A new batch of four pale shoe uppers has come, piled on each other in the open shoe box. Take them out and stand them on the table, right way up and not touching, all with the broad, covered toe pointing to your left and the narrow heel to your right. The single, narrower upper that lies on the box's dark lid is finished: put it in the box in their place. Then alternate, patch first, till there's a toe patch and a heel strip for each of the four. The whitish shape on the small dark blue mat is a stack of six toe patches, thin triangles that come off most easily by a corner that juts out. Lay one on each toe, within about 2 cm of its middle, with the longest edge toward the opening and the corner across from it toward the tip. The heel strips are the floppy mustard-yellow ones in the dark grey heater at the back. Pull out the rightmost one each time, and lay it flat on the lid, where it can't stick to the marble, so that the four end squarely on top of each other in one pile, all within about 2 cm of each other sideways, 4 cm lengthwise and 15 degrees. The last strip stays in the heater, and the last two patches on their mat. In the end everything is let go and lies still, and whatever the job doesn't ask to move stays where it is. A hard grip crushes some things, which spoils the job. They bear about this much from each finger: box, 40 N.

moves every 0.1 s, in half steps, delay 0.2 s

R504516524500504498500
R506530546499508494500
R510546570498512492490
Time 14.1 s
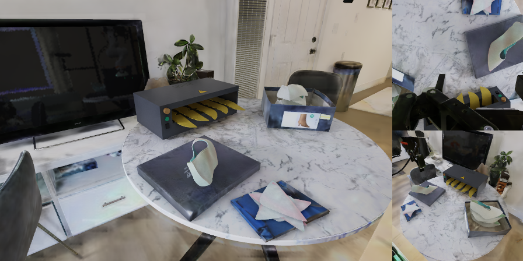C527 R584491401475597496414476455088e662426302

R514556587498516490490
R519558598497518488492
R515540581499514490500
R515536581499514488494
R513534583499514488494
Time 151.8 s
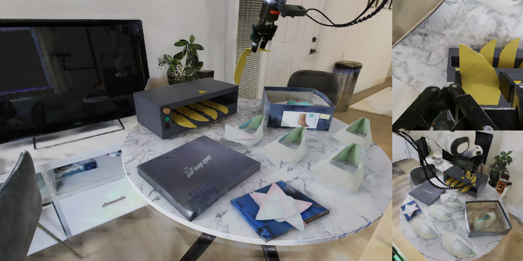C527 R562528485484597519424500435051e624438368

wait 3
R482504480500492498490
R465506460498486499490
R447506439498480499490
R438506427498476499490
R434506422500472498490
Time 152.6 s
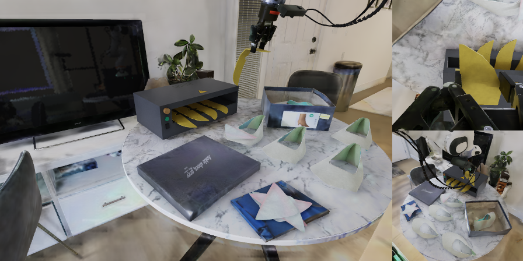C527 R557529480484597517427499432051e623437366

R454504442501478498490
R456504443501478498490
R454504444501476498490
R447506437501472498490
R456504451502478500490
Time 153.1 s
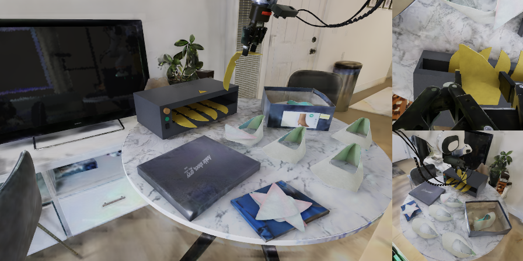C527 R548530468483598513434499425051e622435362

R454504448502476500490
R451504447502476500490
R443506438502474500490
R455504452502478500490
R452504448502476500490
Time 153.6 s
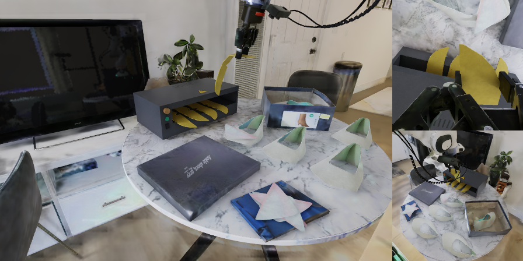C527 R538531456483598510445499416051e620434359

R449504447502476500490
R443504440502474500490
R453504454502478500490
R452504450502476500490
R450504449502476500490
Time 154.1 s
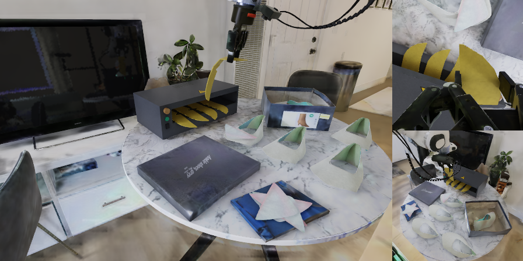C527 R528532444483598507455499411051e618433357

R443504440502472500490
R453504452502478500490
R450504449502476500490
R447506448502476500490
R441506441502474500490
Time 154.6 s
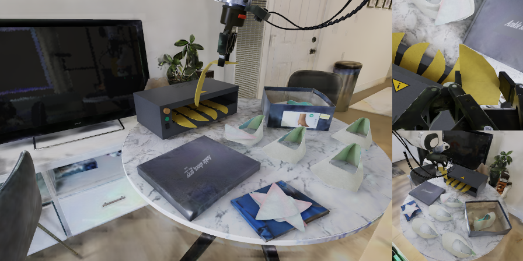C527 R519533434483598505466499406051e616433355

R451506455500478500490
R448508451500478500490
R444510450500476498490
R437512442500472498490
R445512456500478498490
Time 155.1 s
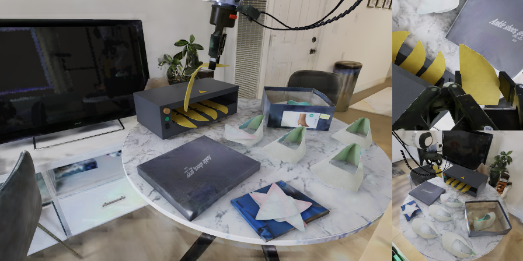C527 R510534422484599504478500403051e614433353

R439512456498476499490
R435512455498476499490
R427514449498474499490
R434512461498478499490
R431512458498476499490
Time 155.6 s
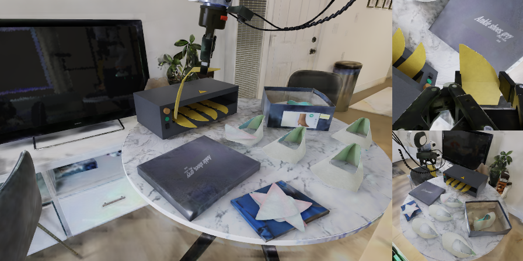C527 R503535411485599502489501401051e611434352

R429512456498476499490
R421512448498474499490
R432512462498478500490
R431518458498482500490
R433526455498484500490
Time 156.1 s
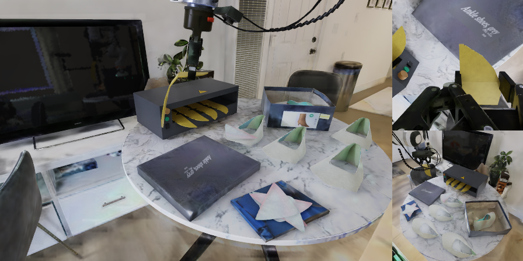C527 R493536400486599501501501400051e607436352

R444524469498488499490
R455544470498492500490
R467560476
R489580488
R503594497
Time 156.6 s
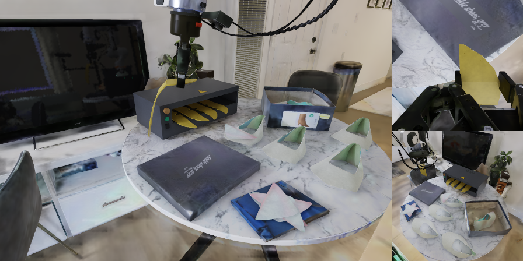C527 R488541392488599499508500400051e603439353

R516594504
R528594511
R535590516
R539590517
R528568513
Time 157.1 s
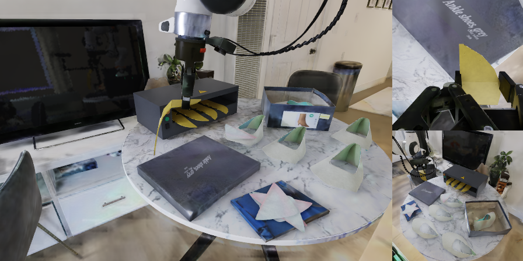C527 R492556391488599498508499400051e602441355

R530568513
R532570512
R539580515
R531568515
R533572516
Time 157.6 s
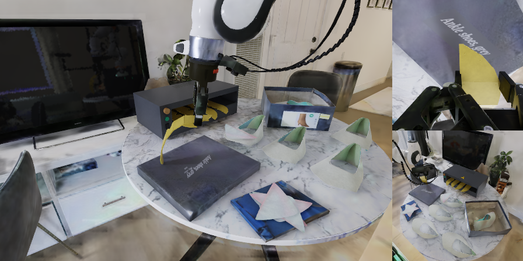C527 R502569391488599499506499400051e603441357

R533574516
R539584517501496504490
R529570517501496504490
R531572517501496504490
R534574518501496504490
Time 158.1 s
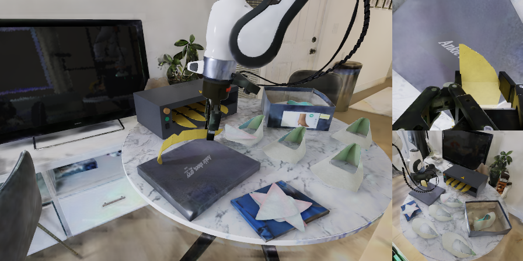C527 R510580391488599498506499400051e602443359

R538580519501496504490
R530570519501496504490
R525566518503496505490e480528518
R519558518503496505490e479526514
R517554516503496505490
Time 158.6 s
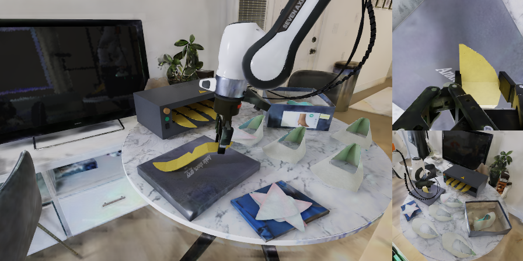C527 R517591392488599497506498400051e601446363

R514548515503496503490
R510542514503496503490
R506536515503496503490
R500530516503496503490
R500528516505496503490
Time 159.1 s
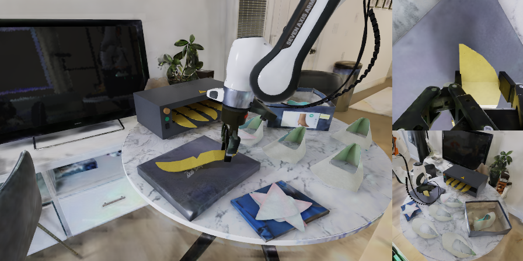C527 R522598392487599497506498400051e600448365

R498528517505496503490
R498526517505496503490
R498526515503496503490
R498526515503496503490
R498524517503496503490
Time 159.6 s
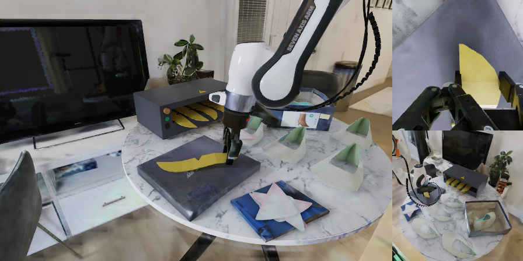C527 R523601392487599497506498400051e599450366

R498522517505496503490
R496520517505496503490
R496518517505496503490
R494516516505496503490
R494514516505496503490
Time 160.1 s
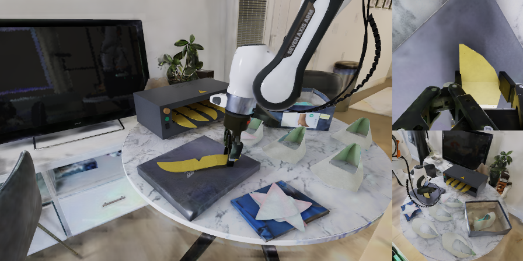C527 R523602392487599497506498400051e599450366

R493514514502496501516
R494510510502498501516
R492506508500498500516
R493502506500500500511
R495500503
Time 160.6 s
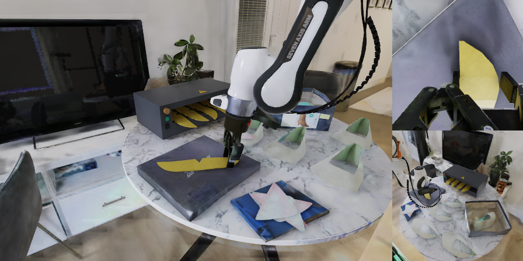C527 R523604394486599499508500400065e598451366

hold
hold
hold
R503500497
R503498497
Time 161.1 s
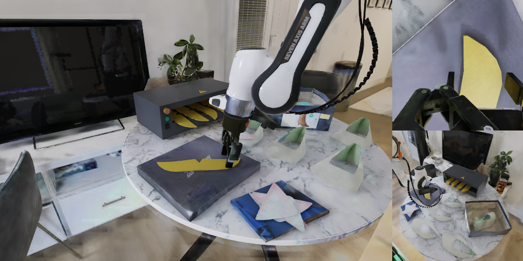C527 R522604394486599499508500400067e597452366

R503498497
R503498497
hold
hold
hold
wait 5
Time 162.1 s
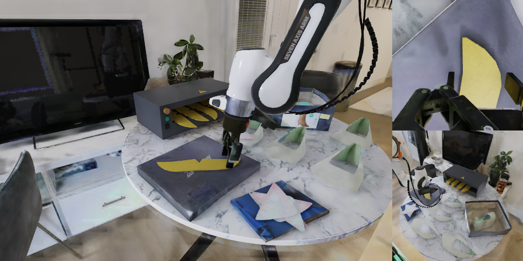C527 R523604394487599499507500400067e598451366

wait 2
R500472498
R501448496
R511422470500494500500
R523404445500490498500
R539424420501482496500
R552450406502476493500
R554476405502474493500
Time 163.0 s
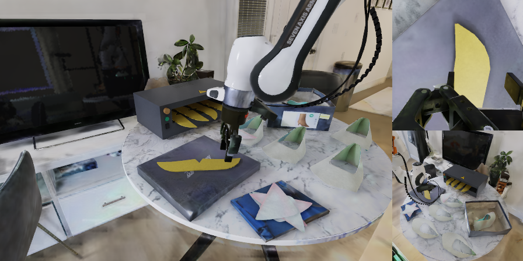C527 R522592387488599498513499401067e601445361

R555494407502472493494
R551502408504472493494
R546504414504472493495
R542502415507470494500
R540502415507470496500
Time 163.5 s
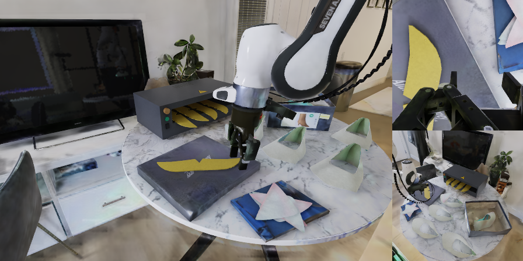C527 R529592369494600495528497404061e604439353

R539500418507470496500
R536500425508474498495
R531498434508478498495
R525498446506482500500
R520498458506486500500
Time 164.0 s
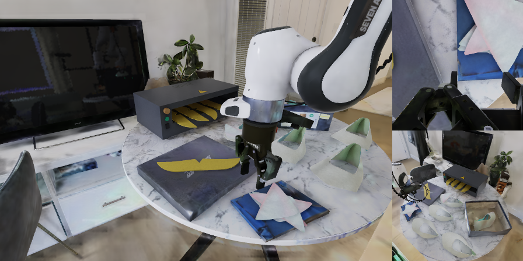C527 R535593354499600496544497410056e603437348

R517498469507490502500
R512496482505494503500
R509496485505496505500
R508496490505496505500
R507498488505496505500
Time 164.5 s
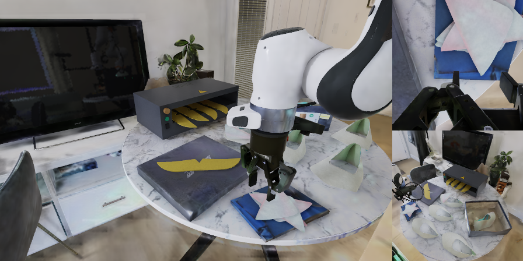C527 R538593347501600497550497414056e603436345

R507498486505496505500
R506498484505496505500
R506498484505496505500
R504496491503498505500
R503496495503498505500
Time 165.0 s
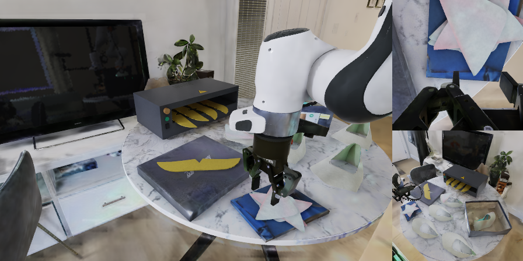C527 R539594344502600498554497416056e603436344

R500494502503500505500
R500496502503500505500
R500496502503500505500
R500496502503500505500
R500496502501502506500
hold
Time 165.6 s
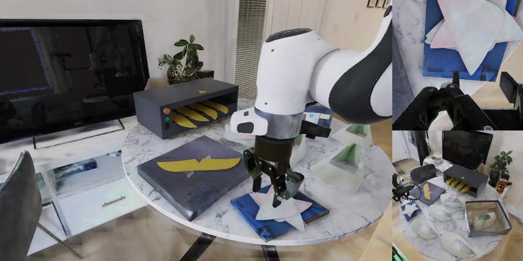C527 R539594343502600499554498416056e603435343

hold
hold
hold
hold
hold
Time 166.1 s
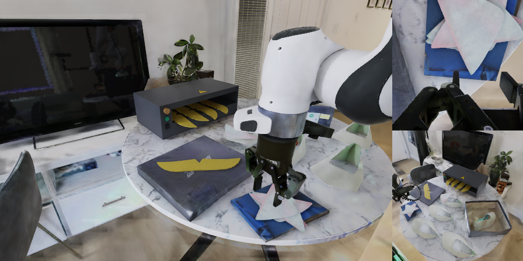C527 R539593344500600500554500416056e603435343

R500524502
R500546502
R502576501
R501600496
R496596493
R490584494
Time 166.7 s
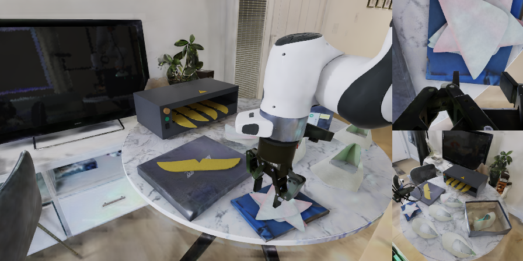C527 R541598345499600501554501416056e600437344

R485562498
R484546500
R484532502
R486526502
R488522501
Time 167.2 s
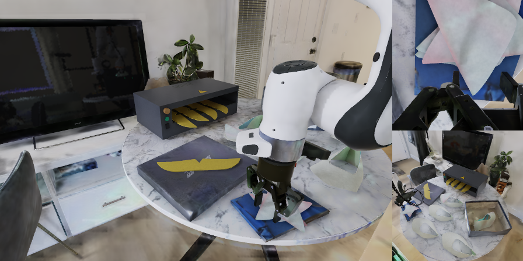C527 R541607344500600500553500415056e593443345

R490520501
R491520498
R491520498
R491518498
R494514500
R496508501500500500463
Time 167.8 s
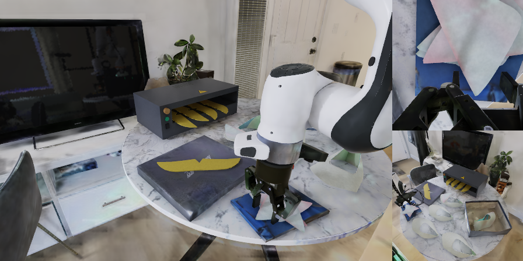C527 R540609344500600500554500416056e591445345

R498502500500500500463
R500498500502500500464
R503496497500500500475
R505498497500500498479
R505498497500500498479
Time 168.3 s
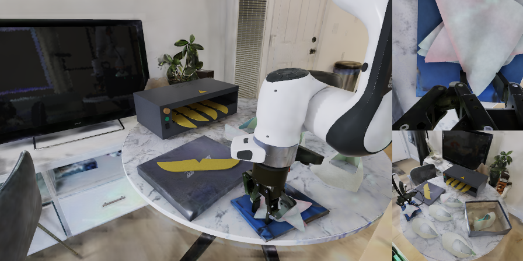C527 R539610344500600500554500416039e590446346

R505498497500500498479
R505498497
R505498497
R505498497
R505498497
R499476494
R493454489
R487414491
R483380498
R489360507
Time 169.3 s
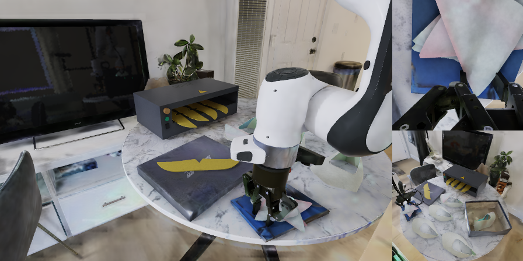C527 R537606341501600498553498415039e594443345

R501354512
R514392515
R518432514
R519466511
R517486508
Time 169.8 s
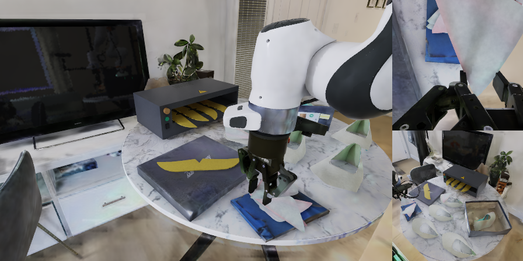C527 R535588341500600500553500415039e605434342

R510492508
R504490507
R500488508
R499488504
R500492502
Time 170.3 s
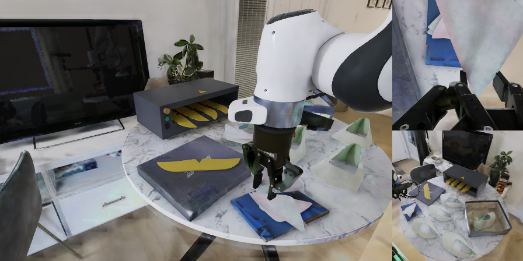C527 R537587342501600499553499415039e607432340

R502496500
hold
hold
hold
hold
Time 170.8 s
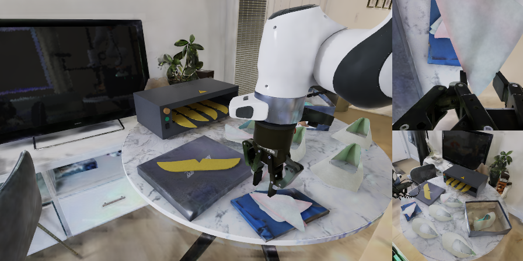C527 R537586342500600500554499416039e609431340

hold
R514502515500516500490
R532502527500532500490
R548500543500546502490
R557498551502554501490
R560496555503558503490
R557494553503560505490
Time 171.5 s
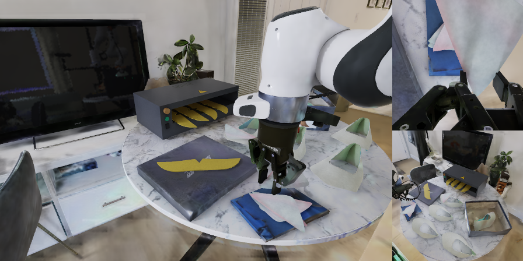C527 R542586346502600499539498408039e611430340

R557494551503562505490
R557494551503562505490
R555494552503562505490
R555494554503562505490
R555494554503562505490
